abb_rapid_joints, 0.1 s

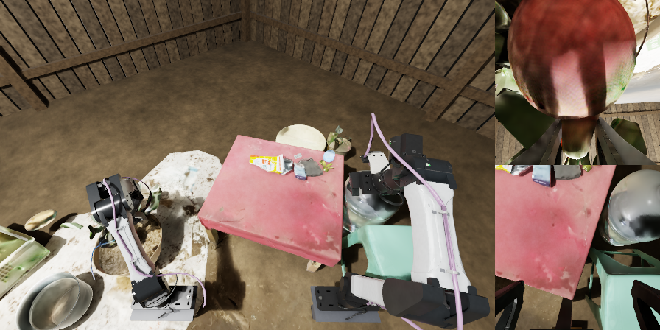R joints -12 75 90 -80 -5 -12, 272 -353 658, 44 -1 -90, 1 -100 1, 90. L joints 30 142 90 -53 -45 74, 267 601 315, -51 52 -68, -75 -66 6, 24. Camera -99 15 1220, 63 1 -77, 1 -100 -1
T_ROB_R: MoveAbsJ [-12.2,74.7,90.2,-79.8,-5.2,-12.1], vmax, fine, tool0;
T_ROB_R: g_MoveTo 89.6;
T_ROB_L: MoveAbsJ [30.0,142.2,89.8,-52.5,-45.2,74.1], vmax, fine, tool0;
T_ROB_L: g_MoveTo 24.2;

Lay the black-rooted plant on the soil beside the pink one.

T_ROB_L: MoveAbsJ [30.0,146.4,90.2,-49.8,-45.0,74.0], vmax, fine, tool0;
T_ROB_L: g_MoveTo 0.0;
